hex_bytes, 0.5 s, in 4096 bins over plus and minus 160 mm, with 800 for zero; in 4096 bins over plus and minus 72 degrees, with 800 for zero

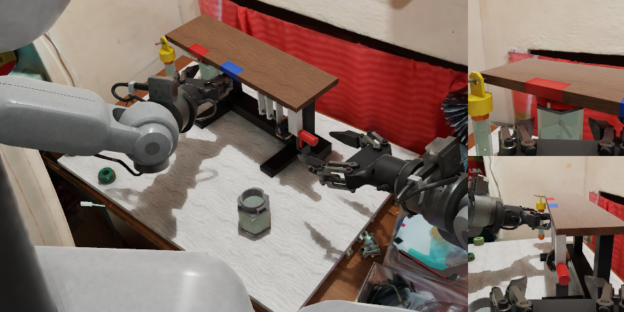R 70 568 581, -62 26 74, 77 0 64, 72. L -107 576 836, 29 22 93, 96 0 -30, 69. Camera 736, -8 70 71, 99 12 0

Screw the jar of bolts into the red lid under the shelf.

8008008008008008002FF8047FE84D7EC8028063A0
